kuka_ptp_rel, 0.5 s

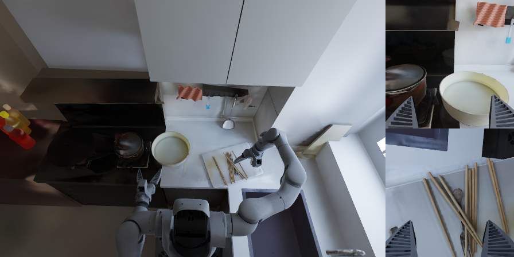R joints 30 -67 -88 -76 -63 79 17, 474 -366 103, 2 20 -98, -7 98 20, 119. L joints 127 -4 -7 -164 -6 16 -6, 348 255 236, 94 -1 -33, 1 -100 3, 119. Camera -139 9 1412, 57 -1 -82, 2 -100 2

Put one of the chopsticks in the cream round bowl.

R: PTP_REL {A1 7.45, A2 6.92, A3 -11.43, A4 -6.85, A5 -19.20, A6 0.00, A7 -11.81}
